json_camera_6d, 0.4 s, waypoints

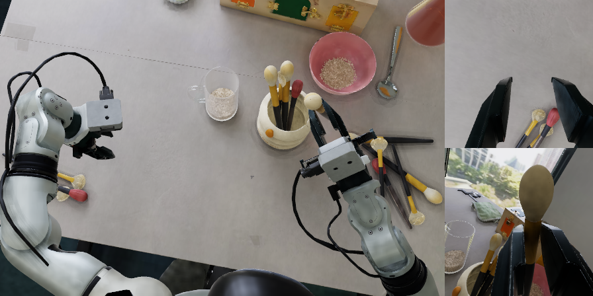R 142 -60 686, -40 -90 18, 85 -44 -29, 13. L -206 -6 842, 40 30 87, 18 90 -39, 39. Camera 908, 0 -25 -97
{"right": {"position": [0.142, -0.060, 0.686], "rotation": [-0.344, -0.036, -0.938, 0.851, -0.435, -0.295], "gripper": 0.013}, "left": {"position": [-0.206, -0.006, 0.842], "rotation": [0.897, -0.315, -0.310, 0.180, 0.901, -0.394], "gripper": 0.039}}

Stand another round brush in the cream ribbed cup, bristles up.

{"right": {"position": [0.164, -0.107, 0.706], "rotation": [0.058, -0.321, -0.945, 0.923, -0.343, 0.173], "gripper": 0.000}, "left": {"position": [-0.295, 0.003, 0.855], "rotation": [0.990, 0.118, -0.075, -0.135, 0.949, -0.284], "gripper": 0.039}}
